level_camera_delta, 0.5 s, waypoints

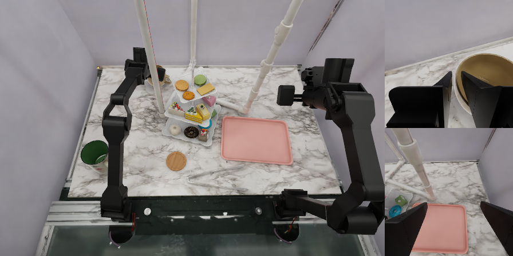R 360 543 439, 2 71 70, 100 -1 -3, 84. L -223 758 771, -3 63 78, 97 22 -14, 15. Camera 850, 0 87 49, 100 0 0

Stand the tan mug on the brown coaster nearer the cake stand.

R500500500500500500502 L499502501500500500485
